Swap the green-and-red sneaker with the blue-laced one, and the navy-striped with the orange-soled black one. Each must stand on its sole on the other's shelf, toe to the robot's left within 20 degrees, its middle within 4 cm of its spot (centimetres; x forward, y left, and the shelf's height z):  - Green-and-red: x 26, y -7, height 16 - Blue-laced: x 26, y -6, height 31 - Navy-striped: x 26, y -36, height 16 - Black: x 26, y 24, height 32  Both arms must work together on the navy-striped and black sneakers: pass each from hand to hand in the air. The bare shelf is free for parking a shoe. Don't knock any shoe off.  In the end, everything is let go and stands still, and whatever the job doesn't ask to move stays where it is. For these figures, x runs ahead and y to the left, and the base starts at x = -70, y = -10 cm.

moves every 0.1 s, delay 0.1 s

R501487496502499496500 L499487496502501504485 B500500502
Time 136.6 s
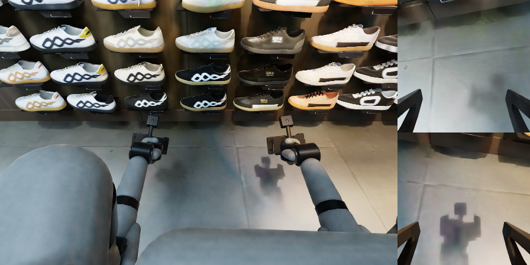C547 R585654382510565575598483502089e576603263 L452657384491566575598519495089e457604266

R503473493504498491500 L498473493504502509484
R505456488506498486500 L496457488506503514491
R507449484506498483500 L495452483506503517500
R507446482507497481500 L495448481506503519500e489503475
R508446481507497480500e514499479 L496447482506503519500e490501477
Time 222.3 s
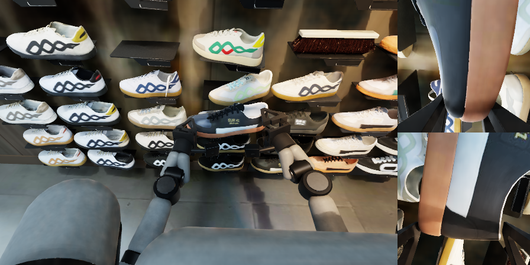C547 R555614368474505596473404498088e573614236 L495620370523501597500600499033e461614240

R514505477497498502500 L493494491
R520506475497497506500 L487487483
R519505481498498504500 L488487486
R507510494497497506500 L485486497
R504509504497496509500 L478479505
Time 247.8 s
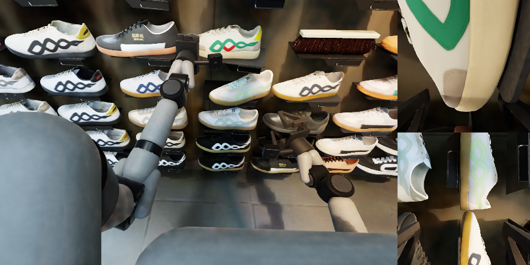C547 R565617368466501594499400500088e578612238 L496576420518502598500600498073e463594289

L500496505
L499496502
L499497501
L499498501
L500498501
L500498501
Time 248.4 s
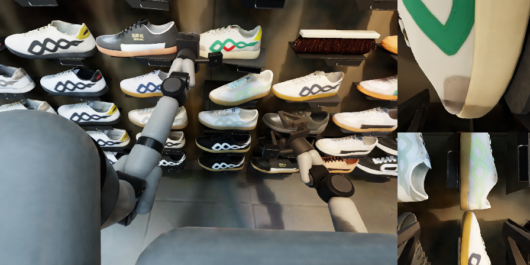C547 R565617368466501594499400500088e578612238 L496576421518501598500600499073e464593291

L500498500
L500498500
hold
hold
L500499500500500500460
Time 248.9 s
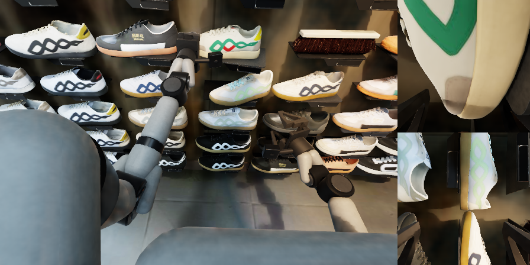C547 R565617368466501594499400500088e578612238 L496576422518501598500600499073e464593291

L500499500500500500460
L500499500500500500462
L500500500500500500482
L500501500500500500486
L500501500500500500486
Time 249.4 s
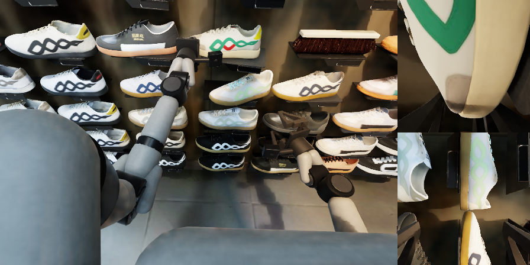C547 R565617368466501594499400500088e578612238 L496575422518500598500600500037e464593291

L500501500500500500486
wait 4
L500495500499500499490
L499490500499500498490
L499485500500500497490
L499482500500500496490
L499482500501500497490
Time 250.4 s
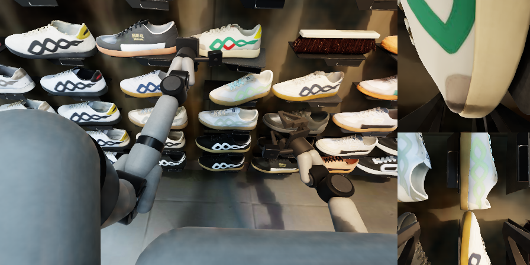C547 R565617368466501594499400500088e578612238 L496575422518502598501600498037e464593291

L500483499
L500485499503500498490
L501485499503500498490
L500485499
L500485499
L500488500
